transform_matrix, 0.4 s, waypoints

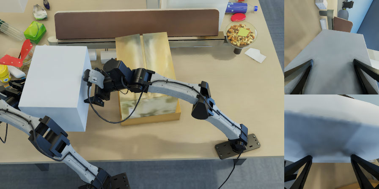R 324 268 272, 34 81 -47, 94 -32 13, 97. L 393 487 269, 67 -66 -33, 34 -12 93, 98. Camera -350 255 1276, 50 -16 -85, -30 -95 0
right matrix: 0.045 0.939 0.341 0.324 0.484 -0.319 0.815 0.268 0.874 0.129 -0.469 0.272; gripper: 0.097
left matrix: 0.657 0.342 0.672 0.393 0.739 -0.115 -0.664 0.487 -0.149 0.933 -0.328 0.269; gripper: 0.098

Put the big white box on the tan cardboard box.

right matrix: -0.038 0.985 0.166 0.306 0.260 -0.150 0.954 0.236 0.965 0.079 -0.251 0.391; gripper: 0.098
left matrix: 0.681 0.308 0.665 0.375 0.697 0.009 -0.717 0.398 -0.227 0.951 -0.209 0.412
